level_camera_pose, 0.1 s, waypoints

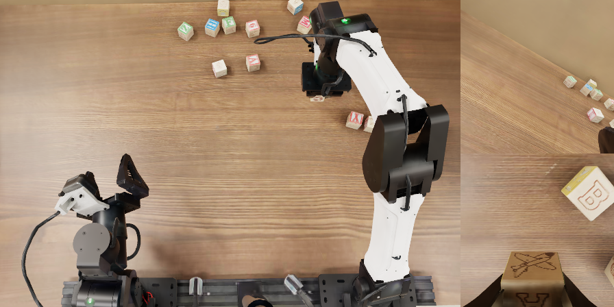R 201 814 414, 1 100 4, 100 -1 -2, 30. L -244 724 204, -17 16 97, 86 -45 22, 91. Camera 893, -1 95 31, 100 1 0
R550703353501600504600499498030 L439681301483516597586455522091

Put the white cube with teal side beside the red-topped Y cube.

R562699343501600508600499494000 L439681301483515597586455522091
